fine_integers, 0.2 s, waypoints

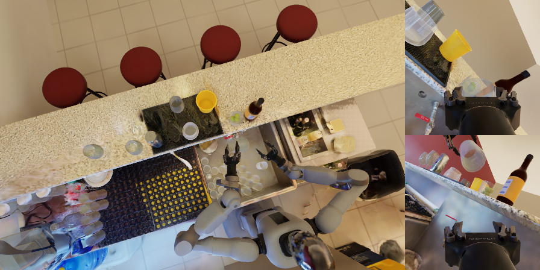R 511 -86 516, 79 58 19, 42 -74 52, 72. L 558 130 744, 93 -34 -15, -8 -58 81, 74. Camera 449 338 1949, 17 -5 -98, -29 -96 0
51075,-8617,51621,-16283,-11017,-23814,7157,55839,13041,74420,18369,5733,13088,7374

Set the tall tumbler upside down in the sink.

49730,-3957,58992,-12333,-12830,-25154,9463,55859,13011,74459,18374,5736,13102,3230
